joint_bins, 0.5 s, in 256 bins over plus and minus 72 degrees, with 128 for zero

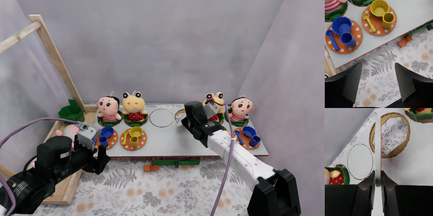R joints 23 91 75 -22 26 58, 437 -167 217, 83 -13 -54, -46 -71 -54, 8. L joints -26 46 57 -41 1 -1, 233 187 258, 77 -39 -50, -45 -89 1, 64. Camera -68 -24 810, 70 -3 -71, -1 -100 3

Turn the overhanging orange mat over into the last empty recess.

120 141 139 127 122 178 0 128 128 128 128 128 128 185
